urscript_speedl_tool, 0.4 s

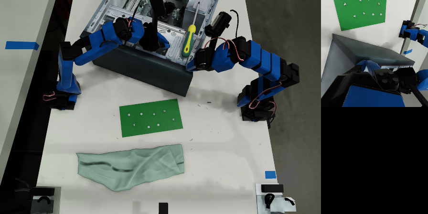R 86 495 296, -64 76 11, -77 -63 -12, 0. L 32 507 395, 72 65 25, 26 8 -96, 4. Camera 678, 3 94 34, 100 -4 0

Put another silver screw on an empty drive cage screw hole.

speedl(in_tool([0.000, 0.000, 0.000, 0.00, 0.00, 0.00]), a=5) # right
rq_move(255) # right
speedl(in_tool([-0.004, -0.012, 0.018, 0.03, 0.03, -0.02]), a=5) # left
rq_move(255) # left
